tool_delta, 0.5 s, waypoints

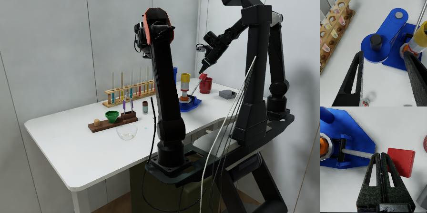R 225 332 1284, -48 82 32, 54 0 84, 0. L -2 239 1159, 37 52 77, 90 0 -43, 44. Camera 501, 0 39 92, 100 0 0

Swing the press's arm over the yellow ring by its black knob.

R500500499500500500500 L496492501499502501499
